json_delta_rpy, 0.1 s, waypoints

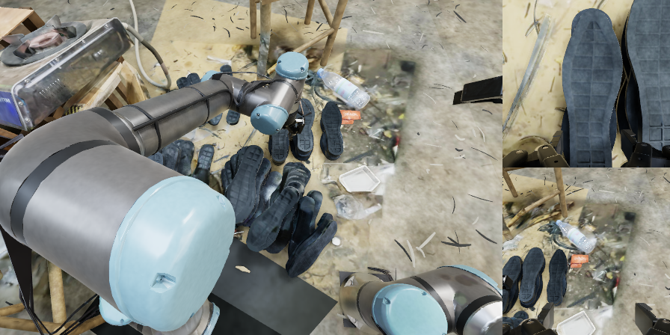R 373 -373 438, 53 0 -85, 0 -100 0, 88. L 504 -44 80, 0 0 -100, 0 -100 0, 67. Camera 77 11 762, 40 6 -91, 7 -100 -3

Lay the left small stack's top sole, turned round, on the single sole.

{"left": {"position": {"x": -0.1, "y": 0.3, "z": -19.5}, "rotation": {"roll": -0.1, "pitch": 0.1, "yaw": 0.0}}}
